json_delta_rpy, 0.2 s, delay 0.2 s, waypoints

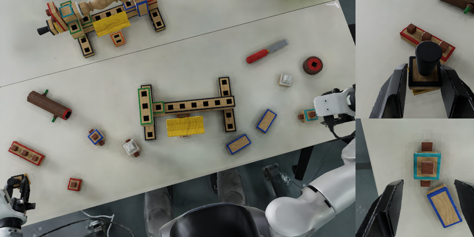R 207 -376 58, 2 27 -96, 100 -6 1, 51. L 209 439 56, 86 -1 -52, -2 -100 0, 31. Camera 146 32 834, 16 -4 -99, -22 -98 0

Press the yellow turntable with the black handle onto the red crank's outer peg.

{"right": {"position": {"x": -0.4, "y": 0.1, "z": -0.1}, "rotation": {"roll": 0.0, "pitch": -0.1, "yaw": -0.1}, "grip": 0.61}, "left": {"position": {"x": 52.6, "y": 18.6, "z": 26.4}, "rotation": {"roll": -3.4, "pitch": -4.2, "yaw": 19.0}, "grip": 0.00}}
